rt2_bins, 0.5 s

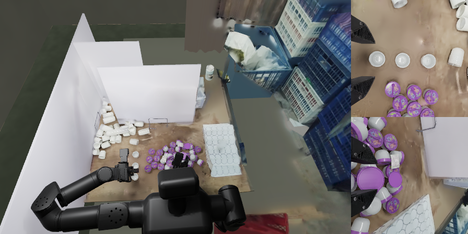R 385 -69 113, 75 -26 -61, -30 -95 3, 46. L 285 270 168, 31 0 -95, 6 -100 2, 59. Camera -109 13 1417, 53 -3 -85, -5 -100 0

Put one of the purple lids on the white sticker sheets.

0 128 128 142 128 128 128 154 128 128 128 128 128 128 113
